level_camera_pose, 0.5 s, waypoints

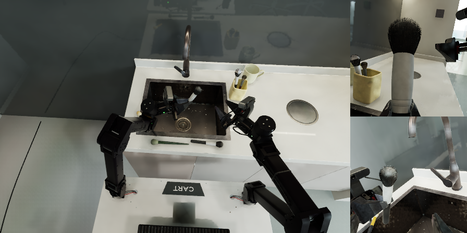R 200 656 443, -65 -1 76, 72 29 63, 71. L 63 715 509, 96 -22 16, 14 -11 -98, 17. Camera 912, 0 86 51, 100 0 0
R550664361435499576572529563071 L516679377596478516514489402017

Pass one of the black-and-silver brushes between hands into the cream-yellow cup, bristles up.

R545663360431496572568530567072 L531672370596474497496498400000
